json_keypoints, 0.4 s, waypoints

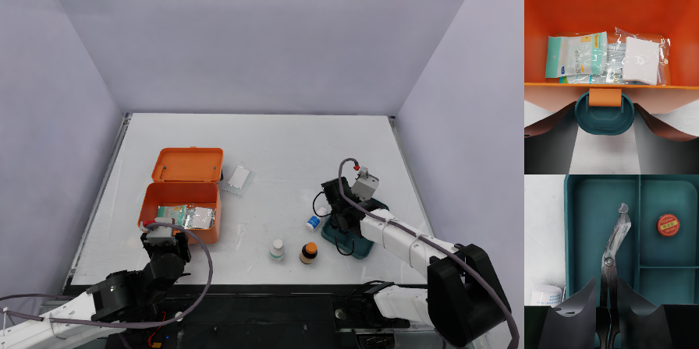R 282 -283 61, 58 -45 -68, -58 -81 4, 16. L 186 232 106, 94 0 -33, 1 -100 2, 49. Camera -96 9 839, 56 -2 -83, -2 -100 2
{"right": {"points": [213.1, -229.3, 142.8, 292.8, -268.3, 60.1, 271.9, -297.3, 61.4]}, "left": {"points": [72.5, 232.1, 146.3, 185.9, 197.6, 107.1, 185.4, 266.5, 105.7]}}

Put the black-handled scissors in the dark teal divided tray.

{"right": {"points": [220.8, -228.2, 151.9, 300.4, -273.4, 73.7, 288.9, -289.8, 74.0]}, "left": {"points": [71.8, 233.9, 145.4, 184.7, 221.4, 104.6, 184.7, 246.6, 104.7]}}
